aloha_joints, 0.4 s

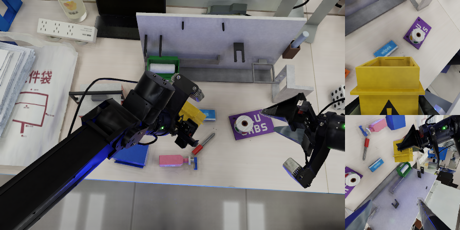R joints 2 80 80 -60 -44 -146, 324 -178 264, 33 70 -63, 21 60 77, 67. L joints -38 103 86 -37 15 -4, 347 -10 150, 26 -53 -81, -63 -72 28, 52. Camera 162 13 759, 31 1 -95, 5 -100 1
[-0.661, 1.799, 1.494, -0.650, 0.260, -0.078, 0.59, 0.042, 1.389, 1.404, -1.045, -0.769, -2.545, 0.76]

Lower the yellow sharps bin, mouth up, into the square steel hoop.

[-0.635, 1.743, 1.387, -0.408, 0.488, 0.299, 0.46, 0.169, 1.509, 1.429, -0.945, -0.819, -2.808, 0.77]
